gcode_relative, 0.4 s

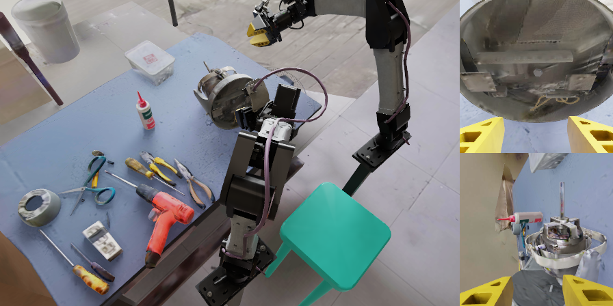R 509 -176 183, 33 87 -36, -3 -37 -93, 35. L 312 13 137, 85 -13 -50, -16 -99 -2, 45. Camera -120 439 840, 41 -35 -84, -63 -77 1

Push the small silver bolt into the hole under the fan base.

M2
